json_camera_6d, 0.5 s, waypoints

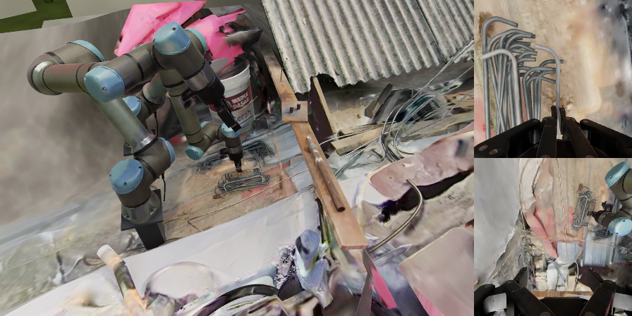R -10 -117 822, 47 51 72, -27 -69 67, 87. L 15 62 1436, 16 64 75, -11 -75 66, 6. Camera 1032, 0 -70 -72
{"right": {"position": [-0.010, -0.117, 0.822], "rotation": [-0.838, 0.512, 0.188, -0.275, -0.693, 0.666], "gripper": 0.087}, "left": {"position": [0.015, 0.062, 1.436], "rotation": [-0.981, 0.189, 0.046, -0.113, -0.746, 0.656], "gripper": 0.006}}

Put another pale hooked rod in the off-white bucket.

{"right": {"position": [-0.010, -0.117, 0.822], "rotation": [-0.838, 0.512, 0.188, -0.275, -0.693, 0.666], "gripper": 0.087}, "left": {"position": [0.049, -0.106, 1.372], "rotation": [-0.971, 0.237, 0.034, -0.131, -0.646, 0.752], "gripper": 0.000}}
